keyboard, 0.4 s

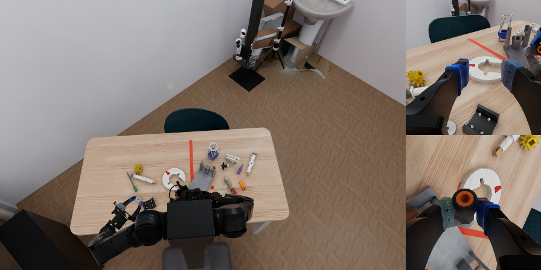R -134 1207 359, -52 78 35, -44 -60 67, 25. L -326 1160 315, 57 1 82, 82 0 -57, 37. Camera 1334, -1 86 51, 100 1 0

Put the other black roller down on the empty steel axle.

R> d3 f5 w7 q1 x25
